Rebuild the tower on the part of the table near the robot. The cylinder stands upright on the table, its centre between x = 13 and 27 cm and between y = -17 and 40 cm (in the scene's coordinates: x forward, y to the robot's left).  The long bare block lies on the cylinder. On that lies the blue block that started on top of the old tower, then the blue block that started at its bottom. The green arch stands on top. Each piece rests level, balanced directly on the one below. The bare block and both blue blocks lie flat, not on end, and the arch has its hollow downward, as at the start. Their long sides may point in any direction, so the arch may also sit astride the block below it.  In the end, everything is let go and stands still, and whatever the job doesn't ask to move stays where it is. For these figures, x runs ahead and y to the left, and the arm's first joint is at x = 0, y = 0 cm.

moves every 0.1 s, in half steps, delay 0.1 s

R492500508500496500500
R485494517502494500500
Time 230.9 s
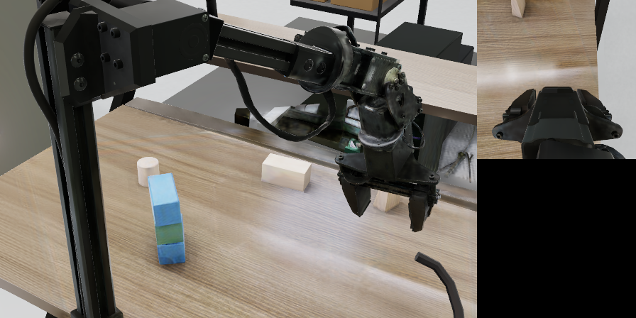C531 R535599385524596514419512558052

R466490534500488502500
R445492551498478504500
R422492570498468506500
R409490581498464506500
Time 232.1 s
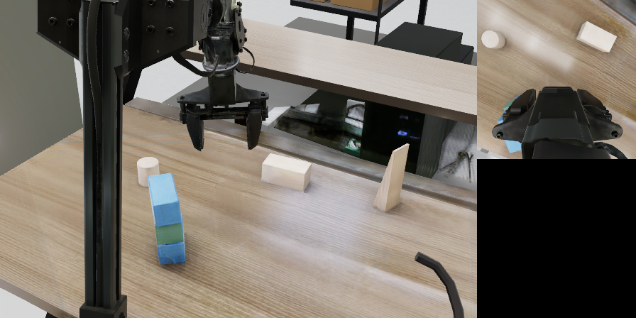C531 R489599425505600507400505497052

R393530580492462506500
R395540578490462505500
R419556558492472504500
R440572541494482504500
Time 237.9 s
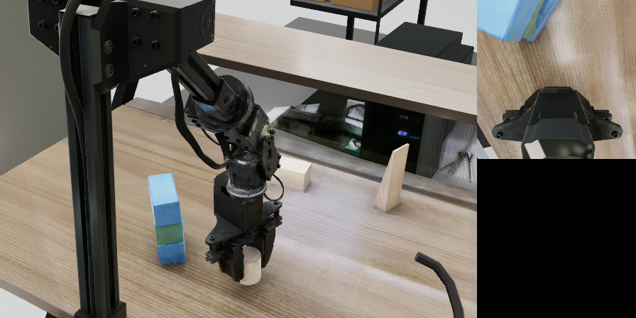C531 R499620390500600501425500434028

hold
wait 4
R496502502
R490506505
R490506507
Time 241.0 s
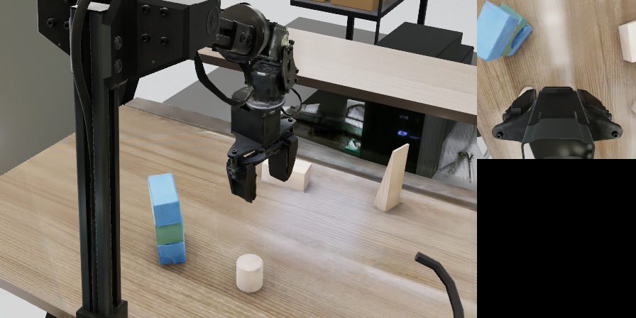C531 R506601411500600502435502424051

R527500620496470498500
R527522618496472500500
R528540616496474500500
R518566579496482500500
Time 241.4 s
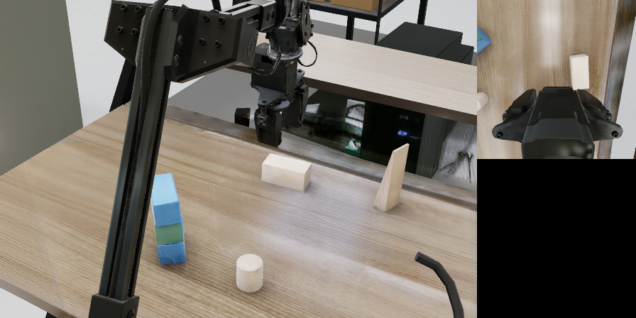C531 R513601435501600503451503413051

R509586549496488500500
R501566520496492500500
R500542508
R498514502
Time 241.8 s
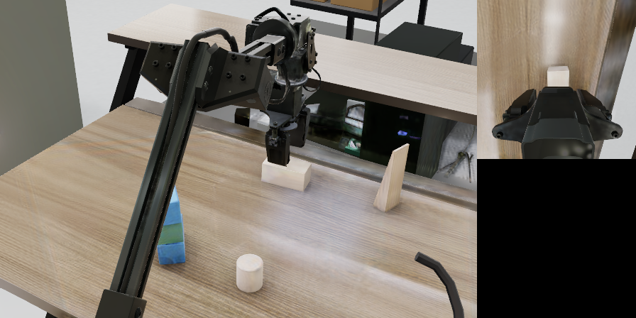C531 R515614441500600501455501411051

hold
hold
hold
hold
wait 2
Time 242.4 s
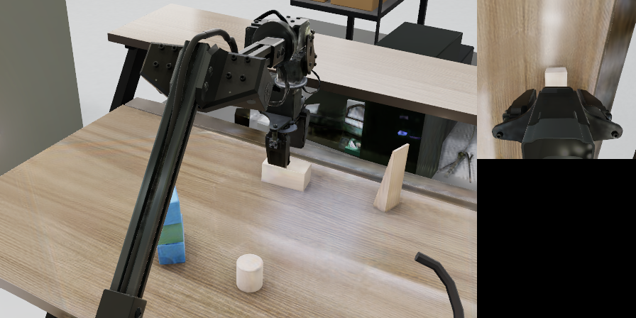C531 R514614441500600501456501410051

hold
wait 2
R500514500
R502524500
R502526498
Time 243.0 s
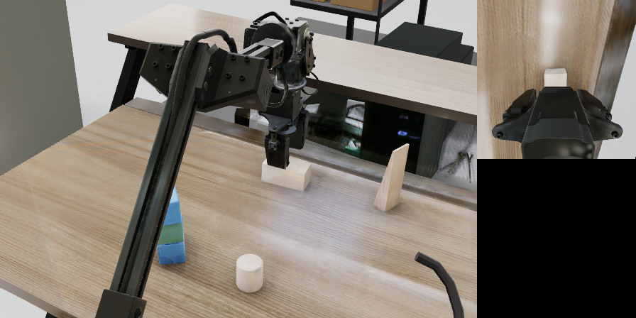C531 R514616442501600502456502410051

R502526498
R500522498
R500522498498502502500
R502520498
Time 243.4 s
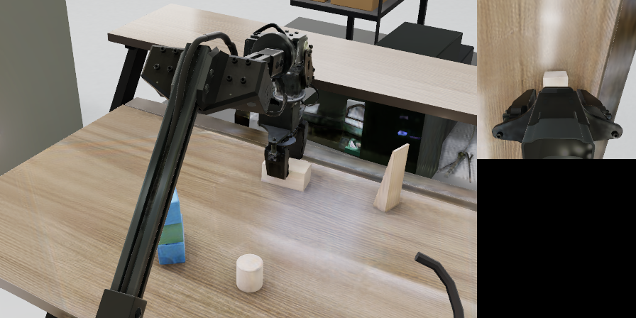C531 R514619441501600501456502410051

R502520498
R502516498
R502510498
R502506498
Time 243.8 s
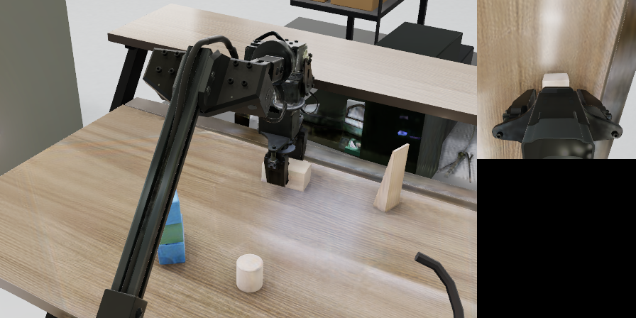C531 R514622441501600501456501410051

R502504498
R502504498
R504504498
R502504498
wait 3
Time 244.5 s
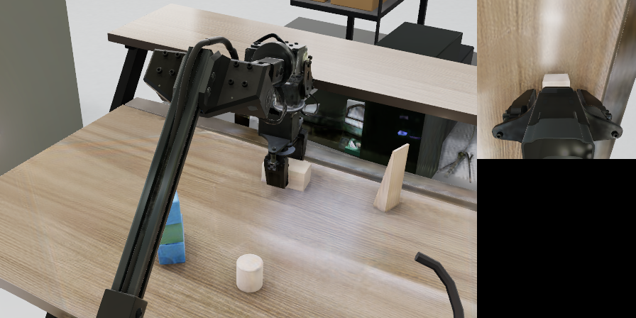C531 R514622441500600501456501410051

hold
R500500500500500500467
R500500500500500500467
R500500500500500500481
R500500500500500500490
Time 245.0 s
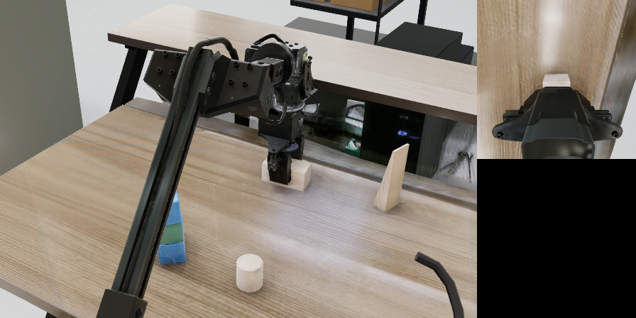C531 R514622441500600501456501410029

R500500500500500500490
R500500500500500500490
R500488500
R500472500
R495454474500504500490
R487440445500510500490
R479430411504516498490
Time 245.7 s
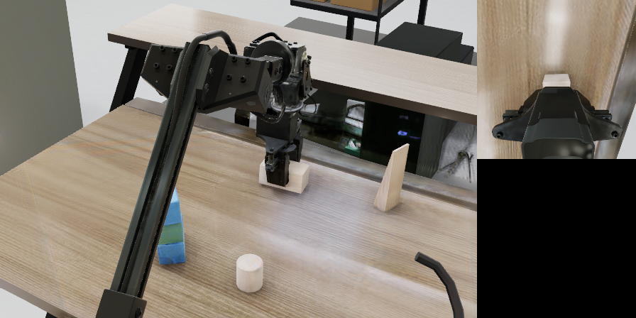C531 R512619435498600496454496411029

R476432390506520496490
R471444374504524496490
R477454373506524494490
R477466375504522496490
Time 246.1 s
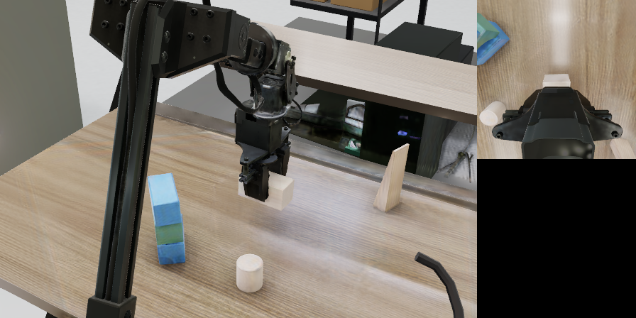C531 R504612411498600498441497419029

R479472379504522494490
R485484405504518494490
R492494431504514494490
R500508464504508496490
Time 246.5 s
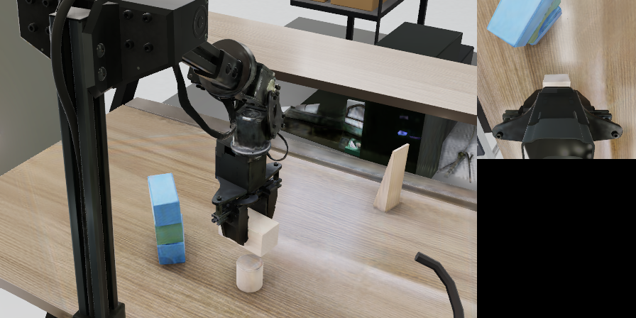C531 R499611392499600498431498427029

R505518488
R506510498
R504502498
R504498498
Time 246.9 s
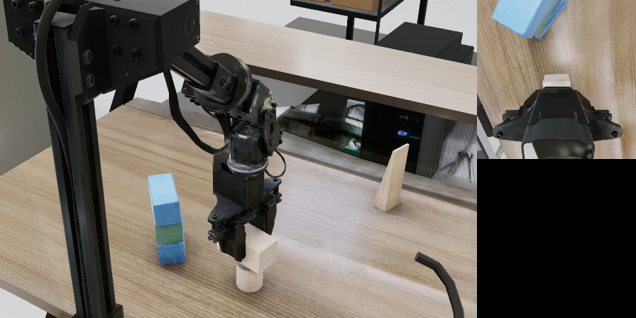C531 R500613390500600501430500428029

R504498498
R504498498
R504500498
R504498498
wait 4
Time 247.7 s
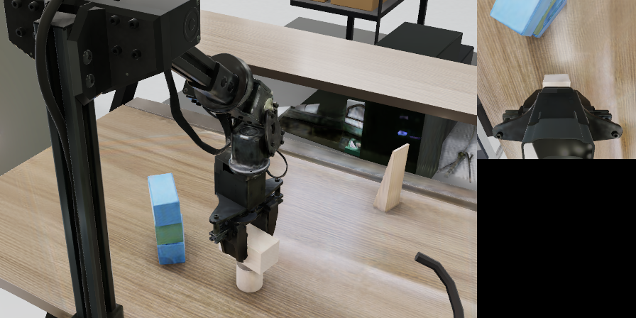C531 R500613390500600500430500428029

R498504502
R496508502498498498490
R496510502
R496512502
R498514500
R498514500
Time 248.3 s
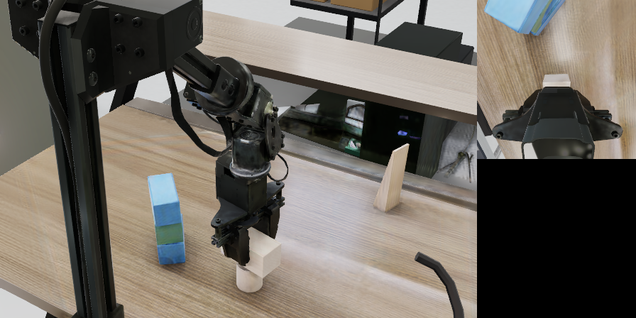C531 R501614390501600500430501428029

R496510500
R498504500
R498504500
R498506500
R498504500
R498504500
R500500500
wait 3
R500500500500500500523
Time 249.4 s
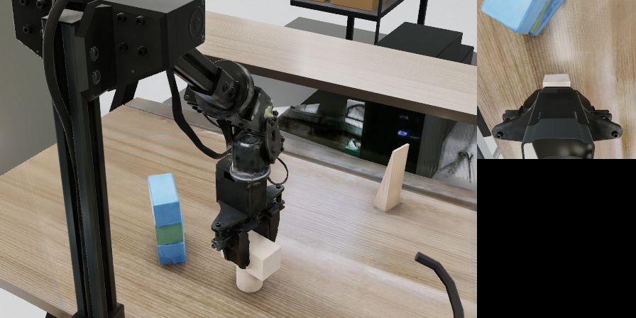C531 R501615390501600500430501428029

R500500500500500500523
R500498500500500500515
hold
R500488500
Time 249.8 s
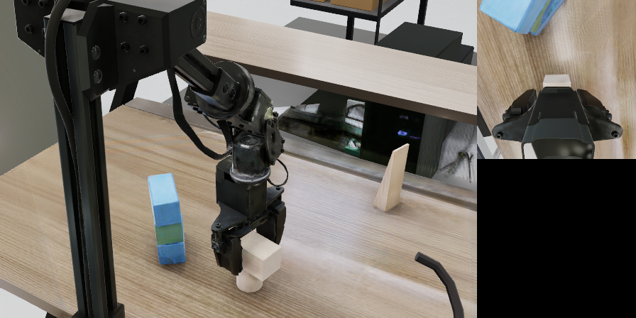C531 R501615390501600500430501428051

R500478500
R498454504502502500500
R494434506502504498500
R473424524506522498500
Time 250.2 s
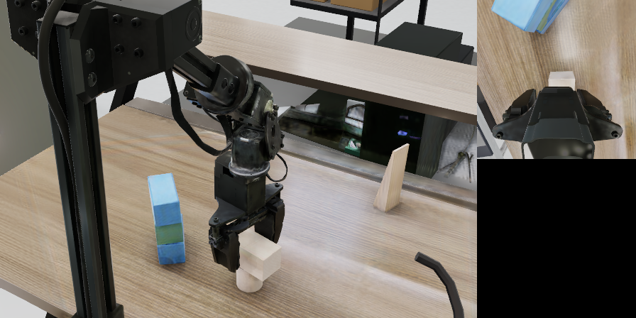C531 R500611389500600497429497430051

R448426539506536498500
R427440550506538500500
R417452551506542500500
R419468550504538500500
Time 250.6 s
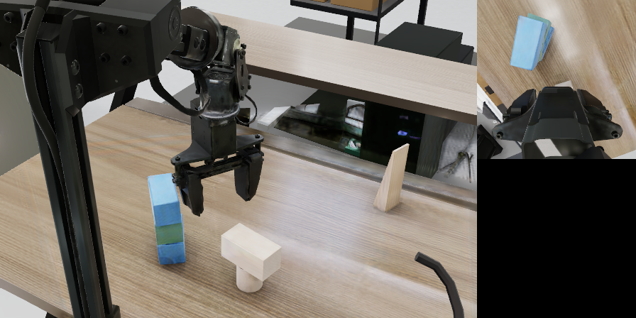C531 R489598397501600499408500461051

R423480544504534502500
R442500531500524502500
R457512520500514502500
R475520511
